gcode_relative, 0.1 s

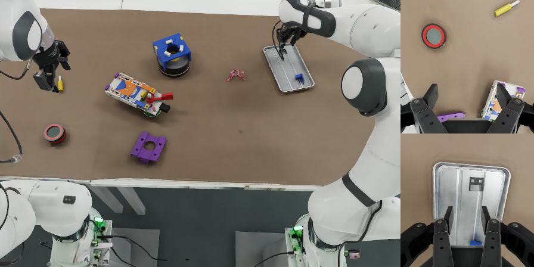R 693 -330 90, 4 3 -100, 34 -94 -2, 43. L 384 440 231, -1 0 -100, 98 -19 -1, 84. Camera -181 9 1031, 44 0 -90, 3 -100 2

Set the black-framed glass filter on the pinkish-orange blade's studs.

T1 G91 G1 X3.2 Y0.0 Z-3.2 A-0.1 B0.2 C-0.3 S43.3
T2 G91 G1 X-2.0 Y3.8 Z1.6 A-0.1 B0.1 C0.2 S83.7
